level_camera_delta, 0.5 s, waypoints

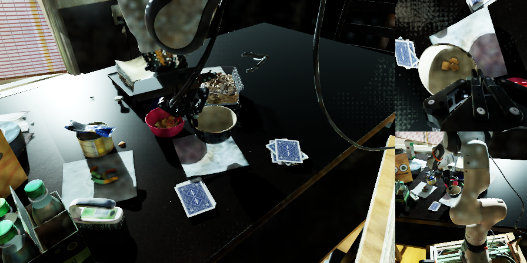R -23 389 551, 28 96 1, -95 28 11, 5. Camera 480, -2 61 80, 100 3 0

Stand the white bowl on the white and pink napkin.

R484527491496502501495
